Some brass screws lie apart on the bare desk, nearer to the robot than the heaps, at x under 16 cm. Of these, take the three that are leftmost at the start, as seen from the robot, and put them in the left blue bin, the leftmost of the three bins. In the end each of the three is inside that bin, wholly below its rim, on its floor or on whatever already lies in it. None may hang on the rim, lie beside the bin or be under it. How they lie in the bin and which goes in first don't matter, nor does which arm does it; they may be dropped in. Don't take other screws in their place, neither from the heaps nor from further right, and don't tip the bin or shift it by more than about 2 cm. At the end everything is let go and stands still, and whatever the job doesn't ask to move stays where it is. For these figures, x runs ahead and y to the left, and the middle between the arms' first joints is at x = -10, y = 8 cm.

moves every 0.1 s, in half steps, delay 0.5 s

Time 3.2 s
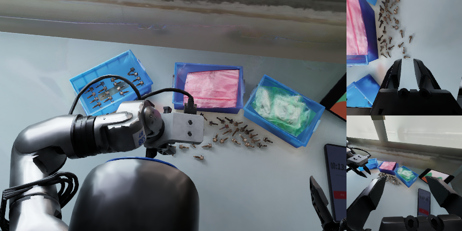C572 R568667281472526592596504528082e548674218 L505705299535593496493499400024e452660288

L509500507
L509496507
L507494505
L507494507
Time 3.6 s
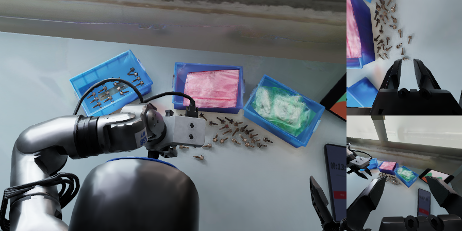C572 R568667281472526592596504528082e548674218 L506708299535593495493498400024e453661288

L507494505
L505494505
L505494505
L502496504
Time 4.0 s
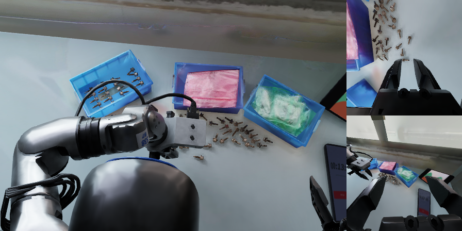C572 R568667281472526592596504528082e548674218 L506708299535593496493498400024e453661288

L502496504
hold
hold
hold
hold
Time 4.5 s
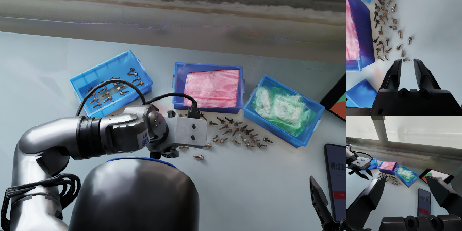C572 R568667281472526592596504528082e548674218 L507708299536593496492499400024e454661288

L509510509
L516518516
L512518513
L503522506
L500526500
L502528500
L500524496
L500520496
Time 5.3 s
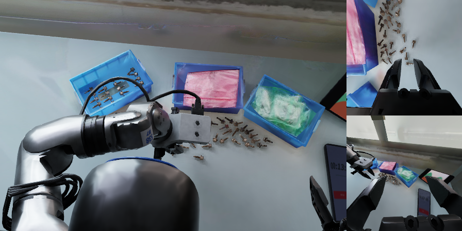C572 R568667281472526592596504528082e548674218 L509709302537593498493501400024e455662288

L497522494
L497522494
L497518494
L500516496
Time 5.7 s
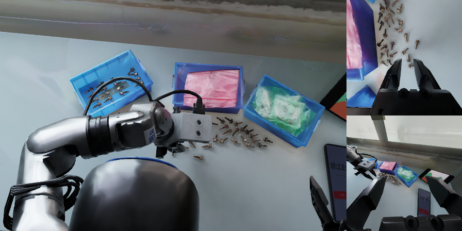C572 R568667281472526592596504528082e548674218 L510712303537593498493501400024e456662288

L500516496
L497514494498502500493
L497510494498502500493
L497506494
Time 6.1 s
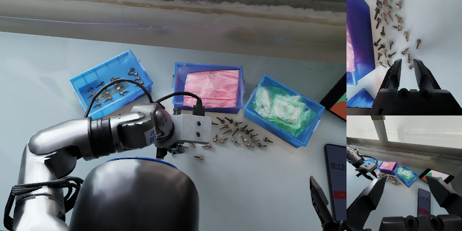C572 R568667281472526592596504528082e548674218 L509715303537593498493500400024e456663287

L495506495
L495506495
L497506494
L497504494498500502483
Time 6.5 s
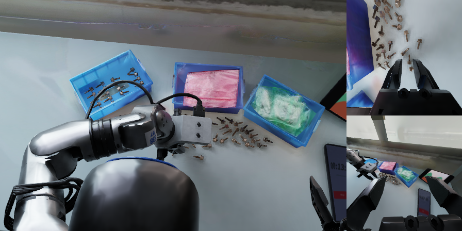C572 R568667281472526592596504528082e548674218 L510716303537593498492501400018e456664287

L498504496498500502483
L500502496498500500493
L500502496498500500493
L500502498498500500493
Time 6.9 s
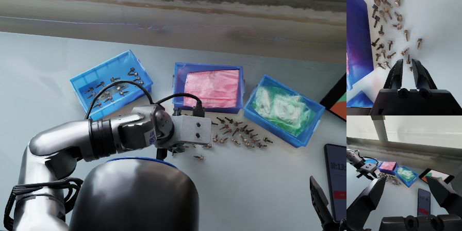C572 R568667281472526592596504528082e548674218 L509716303537593497492500400018e456664287

hold
hold
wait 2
L498484498
L496466500500502502493
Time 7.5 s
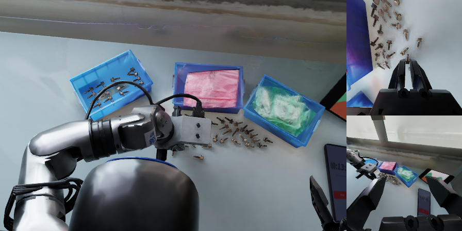C572 R568667281472526592596504528082e548674218 L510717303537593497492500400008e456664287

L491442507508510503493
L494424515516520502493
L477418527523530505493
L466420532523534509493
L452434540525536509493
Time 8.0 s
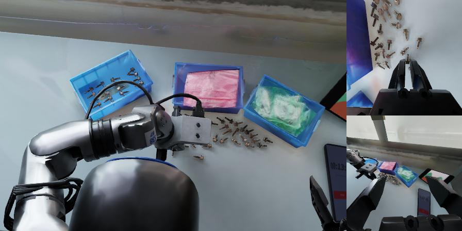C572 R568667281472526592596504528082e548674218 L508716302534594496492499400008e456662288

L453448542525536507493
L462466535519528506493
L465470541519528506493
L457472547521530506493
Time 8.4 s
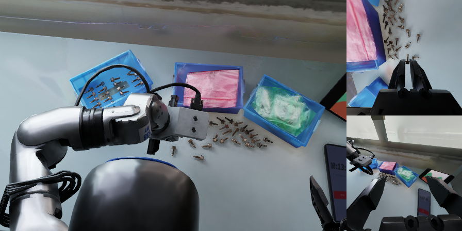C572 R568667281472526592596504528082e548674218 L504703307530595502479509403008e452654291

L458474549521524506493
L456480550521526506493
L452484552523530507493
L452486552523524505493
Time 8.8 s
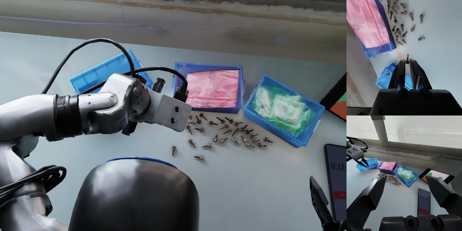C572 R568667281472526592596504528082e548674218 L496696313526596507461517409008e445644291

L458494549523528505493
L456502550523526505493
L455506548521524506493
L467510540517520504493
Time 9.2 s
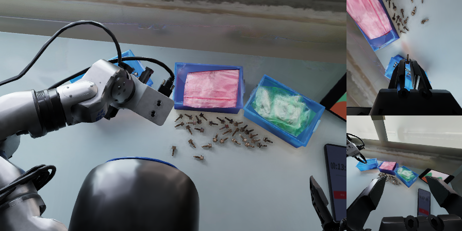C572 R568667281472526592596505528082e548674218 L486694321523596513448524418008e440641289

L478514533514514502493
L481514526512510503493
L487510522510510501493
L490504519508508499493
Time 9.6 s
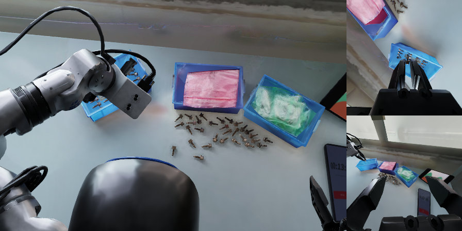C572 R568667281472526592596505528082e548674218 L478696328521596520435529429008e437641287

L494504515506504499493
L497506512
L497506512
L497506512
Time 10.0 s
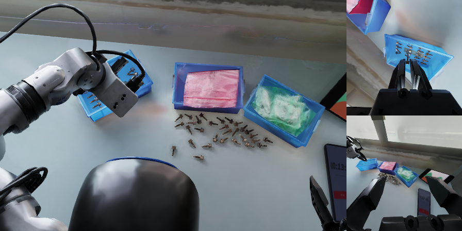C572 R568667281472526592596505528082e548674218 L474699331520595523430531436008e437642286

L495506513
L499502510
L501496510
L503492510
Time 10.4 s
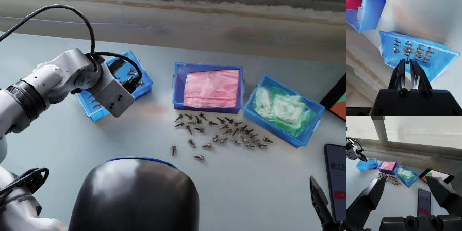C572 R568667281472526592596505528082e548674218 L473702332520595524428531438008e437643287

L501490508
L503490508
L501490508
L503490508
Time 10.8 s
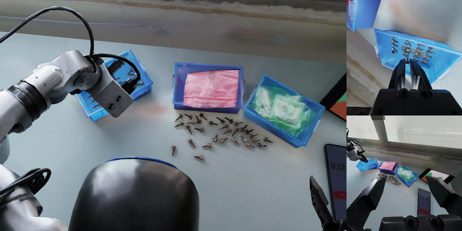C572 R568667281472526592596505528082e548674218 L472704333520595524428531438008e438644287

L503492506
L501492506
L500496504
hold
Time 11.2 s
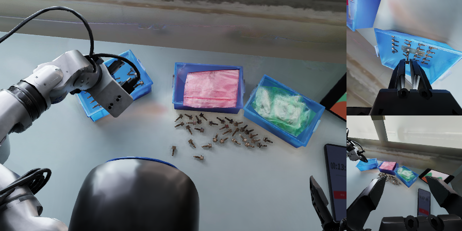C572 R568667281472526592596505528082e548674218 L472704333520595524428531438008e438644287

hold
hold
L500500502500500500516
L500500500500500500516
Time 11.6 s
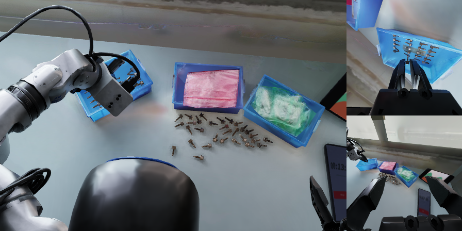C572 R568667281472526592596505528082e548674218 L472703334521595525428532438008e438644287

L500500500500500500512
hold
hold
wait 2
L507486493
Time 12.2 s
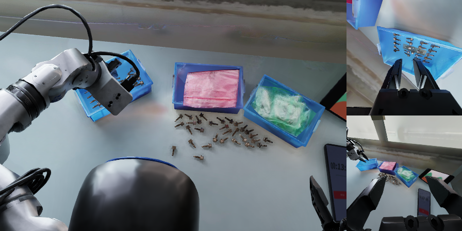C572 R568667281472526592596505528082e548674218 L472703334521594525429532438023e438644287

L514470486500502500500
L525462473497512504500
L536464461493520509500
L546474448492530513500
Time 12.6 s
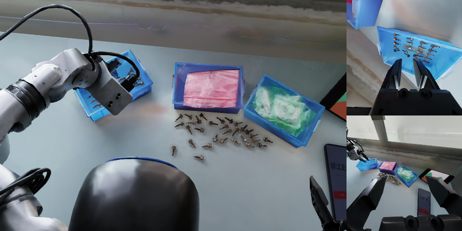C572 R568667281472526592596505528082e548674218 L472703334521594526429533438023e437643287

L553484439492534515500
L541496453493524511500
L539504453493524513500
L540508449494528517500
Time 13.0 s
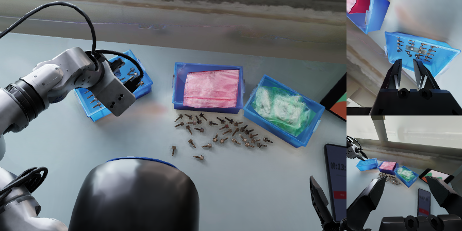C572 R568667281472526592596505528082e548674218 L476697331521595524424531443023e437641287

L535506456494524515500
L535508456494524515500
L540512451494526517500
L535510457495524513500
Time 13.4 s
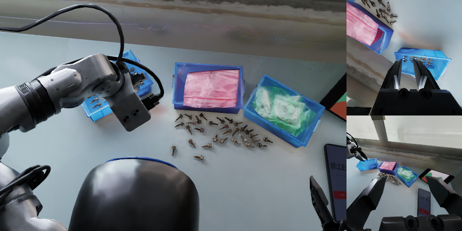C572 R568667281472526592596505528082e548674218 L486694322518597517413524457023e440639289

L531514458496524515500
L535520454496526517500
L533518460495524513500e538518512
L522528467496522515500
